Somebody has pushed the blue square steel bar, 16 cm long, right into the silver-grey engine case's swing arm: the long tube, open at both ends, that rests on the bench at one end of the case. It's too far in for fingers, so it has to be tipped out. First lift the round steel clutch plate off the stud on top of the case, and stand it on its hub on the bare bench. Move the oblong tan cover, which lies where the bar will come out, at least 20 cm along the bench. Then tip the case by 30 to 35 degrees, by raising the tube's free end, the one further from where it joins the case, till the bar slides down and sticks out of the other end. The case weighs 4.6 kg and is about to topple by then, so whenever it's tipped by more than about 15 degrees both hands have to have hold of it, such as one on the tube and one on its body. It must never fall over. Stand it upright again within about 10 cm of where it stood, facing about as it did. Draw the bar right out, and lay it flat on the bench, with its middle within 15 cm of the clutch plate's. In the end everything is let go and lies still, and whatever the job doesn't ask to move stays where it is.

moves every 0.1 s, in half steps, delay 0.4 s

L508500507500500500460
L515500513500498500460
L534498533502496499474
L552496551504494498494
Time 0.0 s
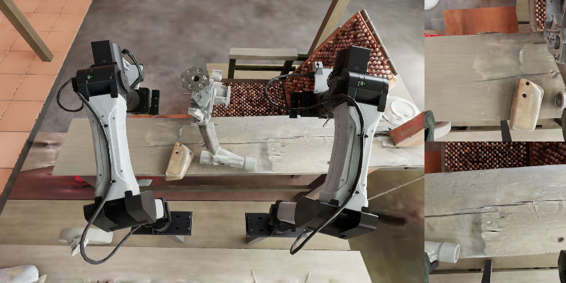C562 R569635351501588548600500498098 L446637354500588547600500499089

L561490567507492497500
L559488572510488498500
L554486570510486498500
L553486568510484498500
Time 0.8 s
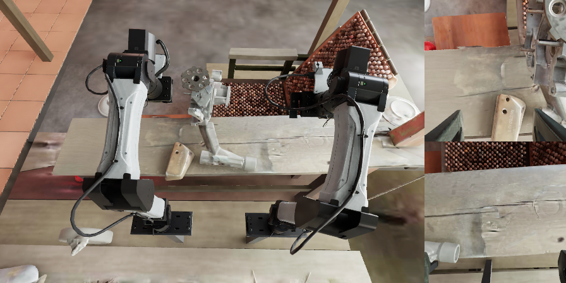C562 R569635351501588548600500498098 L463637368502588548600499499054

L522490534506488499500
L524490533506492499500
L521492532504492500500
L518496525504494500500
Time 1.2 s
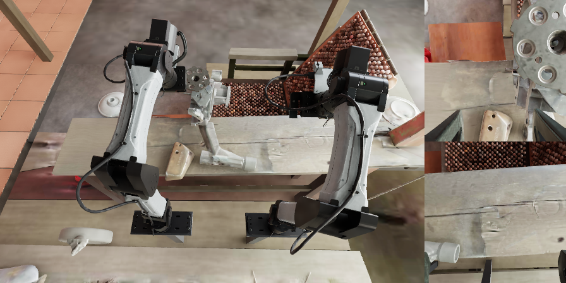C562 R569635351501588548600500498098 L470637374501587549600498502054

L514494520504494500500
L512494517503494501500
L513494518504494500500
L513496518
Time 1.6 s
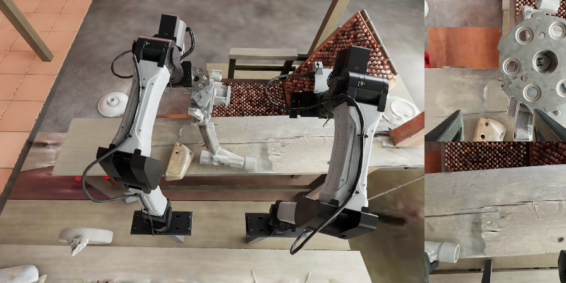C562 R569635351501588548600500498098 L474636379500586551600497504054

L511500515
L506498513
L503498507
L500498504
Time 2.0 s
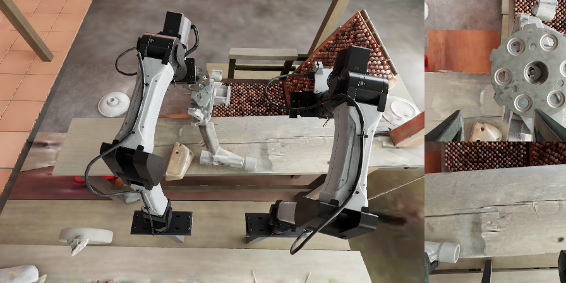C562 R569635351501588548600500498098 L476636381500586552600497505054

L500498504
L502498504
L502498504
L502498504
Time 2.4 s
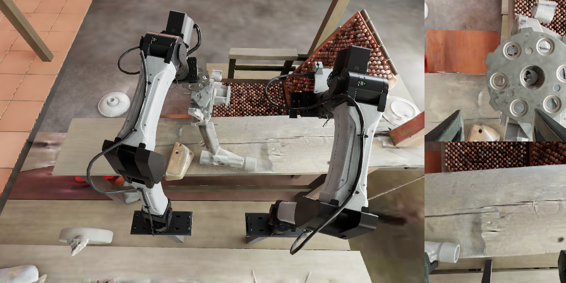C562 R569635351501588548600500498098 L476636382500585552600497506054

L502498504
L502498504
L500498504
L500498504
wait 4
L500506504
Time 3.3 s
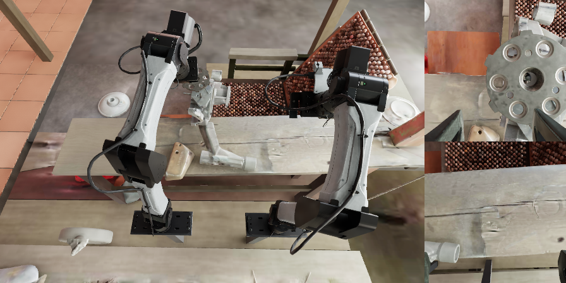C562 R569635351501588548600500498098 L476635382499585553600497506054

L501510508
L504520518
L506530528
L505526526
L504532524
L504532523
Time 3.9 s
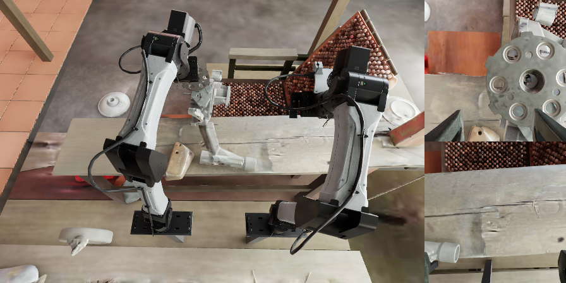C562 R569635351501588548600500498098 L476636383499585552600497506054

L503532521
L501526517
L500524515
L499524513
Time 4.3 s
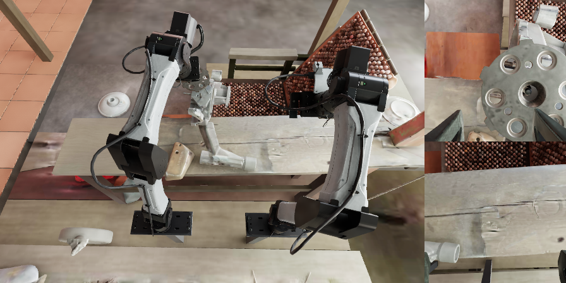C562 R569635351501588548600500498098 L477639386499585552600497506054

L499526512
L498526510
L497524508
L497522508
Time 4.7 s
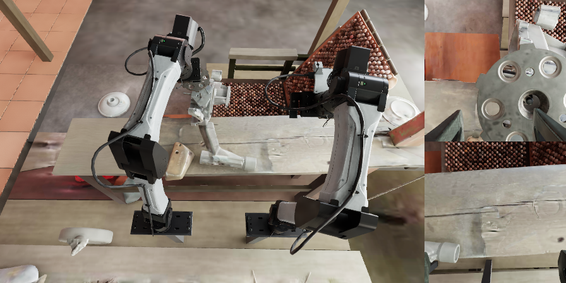C562 R569635351501588548600500498098 L478643388499585553600497506054

L496516506
L496514500
L495510498
L495510498
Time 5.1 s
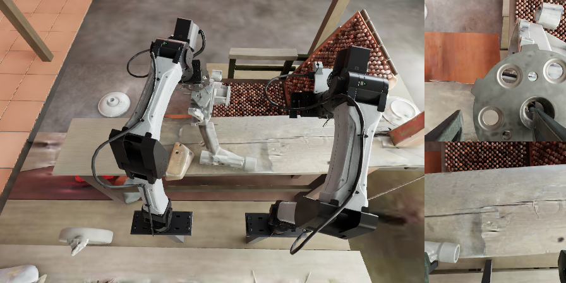C562 R569635351501588548600500498098 L478645389499585553600497507054

L494510496
L494510496
L494510496
L494510496
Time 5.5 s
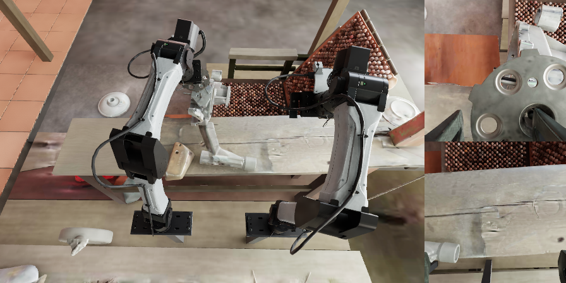C562 R569635351501588548600500498098 L478645390499585553600497507054

L494510496
L495510494
L497508493
L499508492
L499508492
L499508492
L499508492
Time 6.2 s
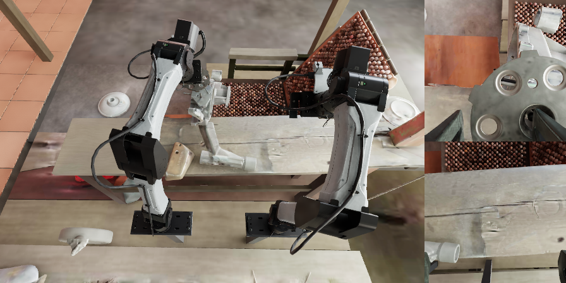C562 R569635351501588548600500498098 L478645390499584554600497507054

L497508493
L497508493
L499508492
L499508492
L499508492
L497508493
L499508492
L498508495
L498508495
L499508492
L499508494496500500460
L499508494496500500460
L496512491492500501460
L497516493492500501460
L497516493492500501460
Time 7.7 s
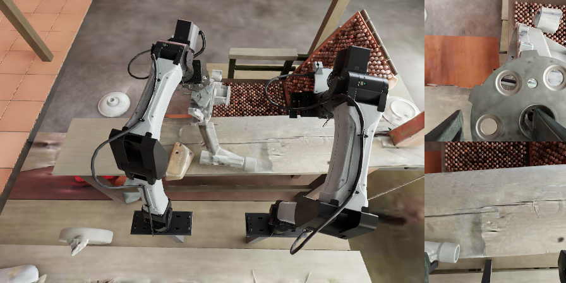C562 R569635351501588548600500498098 L479645391500583555600496506041

L497516493492500501490
L497516493492500501490
L497516493492500501490
L497516493492500501490
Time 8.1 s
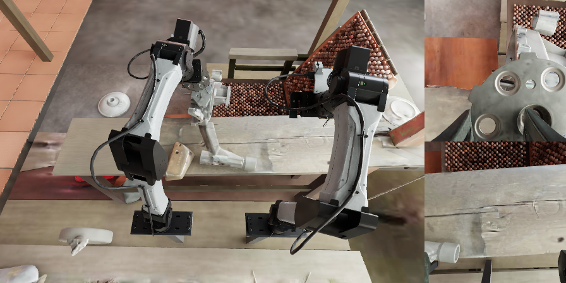C562 R569635351501588548600500498098 L479644390500583555600496506040

L497516493492500501490
L497516493492500501490
L497516493492500501490
L497516493492500501490
L497508493492500501490
L496500491492500501490
L495480489492500501490
L495458489
L482442484
L466424478
L441428472
L416442465
L415460468
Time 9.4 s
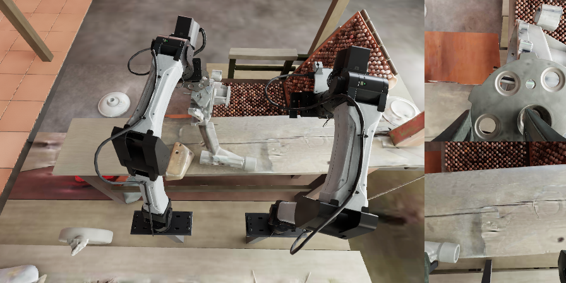C562 R569635351501588548600500498098 L478643390499587550600497507040

L408466467504500505490
L423468475509506500490
L426466483516508497490
L431476487521508497490
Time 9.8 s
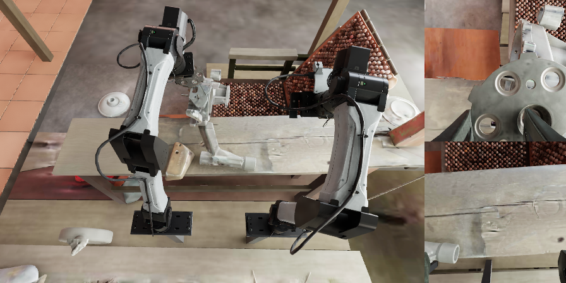C562 R569635351501588548600500498098 L466640386498589546599497510040

L438486495523508498490
L457482506528510498490
L471494519530510498490
L481506526532510499490
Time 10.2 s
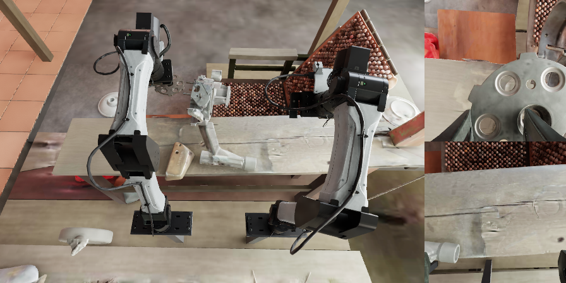C562 R569635351501588548600500498098 L451645380497592538599498512040

L484516527530508499490
L484520532530506499490
L482518539533506500490
L483518541535504500490
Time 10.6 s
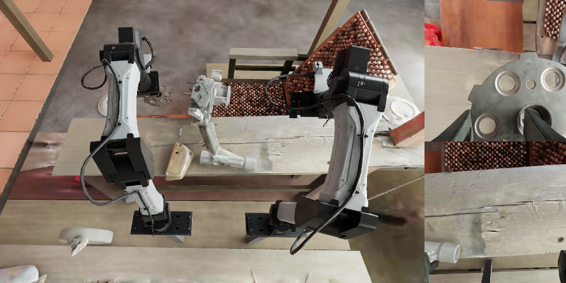C562 R569635351501588548600500498098 L446656376499594535599497510040

L488492543536504501490
L487490545536504501490
L484496547536504501490
L481516540533504500490
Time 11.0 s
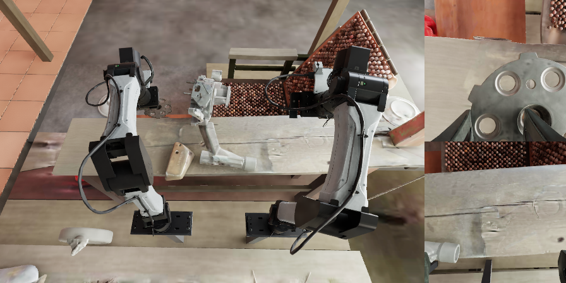C562 R569635351501588548600500498098 L443669375500594533599496509040

L484502538529504502490
L484502542531504501490
L484504551532504503490
L479526547529504502490
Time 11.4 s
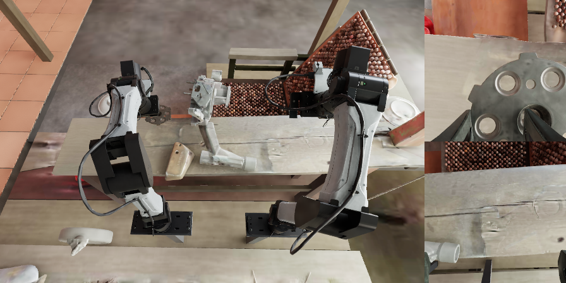C562 R569635351501588548600500498098 L441681374501594534599495510040

L480536544527504501490
L482536548525504502490
L484528551525504502490
L486514552527504501490
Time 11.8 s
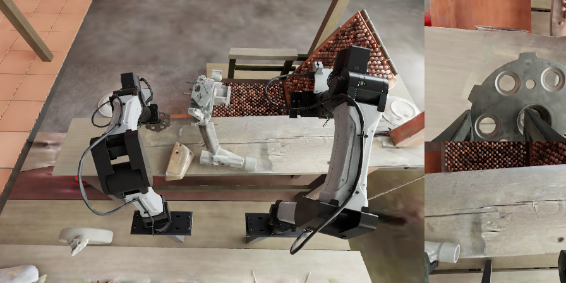C562 R569635351501588548600500498098 L439688373501594535599495509040

L489504553527504501490
L490496551527504501490
L494486549524504500490
L495484546524502500490
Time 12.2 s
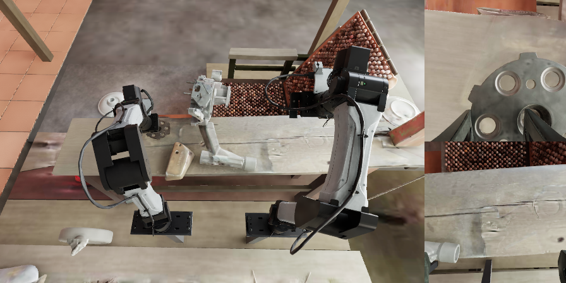C562 R569635351501588548600500498098 L438700372501594535599495509040

L495484546522502501490
L495488542522502501490
L495486542520502500490
L496486539520502500490
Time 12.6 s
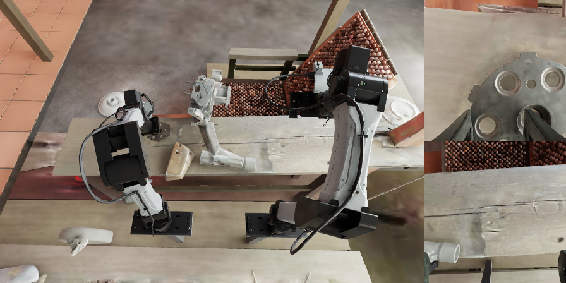C562 R569635351501588548600500498098 L437704373501593537600495509040

L497492537518502501490
L496492535515502500490
L496494530513502501490
L497496528513502499490
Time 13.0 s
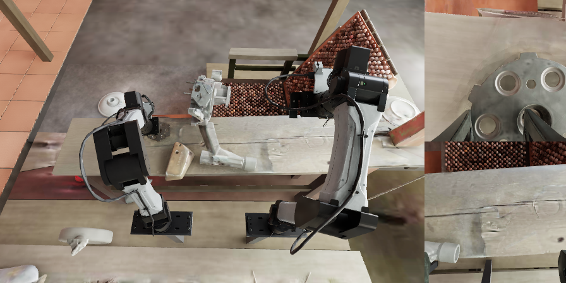C562 R569635351501588548600500498098 L437705375501592539600495508040

L496496526511502500490
L498496525511502500490
L497496523509502500490
L497496523509502500490
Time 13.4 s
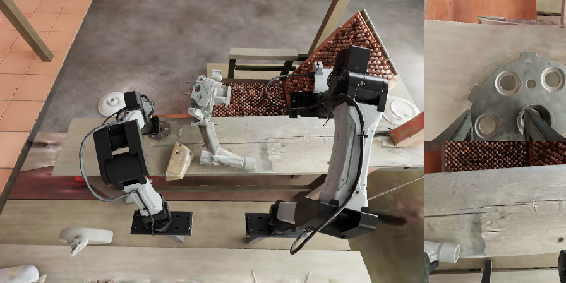C562 R569635351501588548600500498098 L437705376501591541600495508040

L497494523509502500490
L496496521509502500490
L496494521509502500490
L496496521509502500490
L496496521509502500490
L496496521509502500490
L496496521509502500490
L496496521509502500490
L497496519509502500490
L498496514507500501490
L500496509
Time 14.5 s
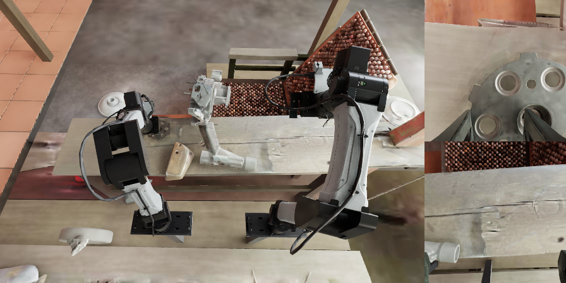C562 R569635351501588548600500498098 L437705377502590543600494508040

L498494505
L500494504
L500496504
L500496504501500502514
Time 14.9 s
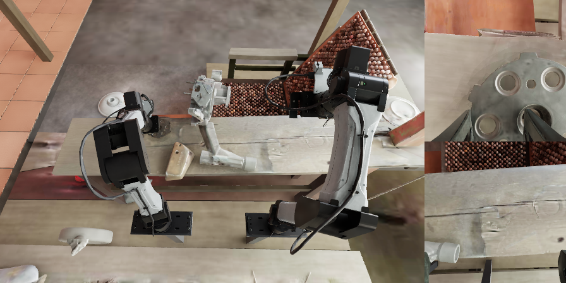C562 R569635351501588548600500498098 L437705378502589545600494507040

L500496504501500502512
L500494504501500502511
L499492503
L500490504
L500490504
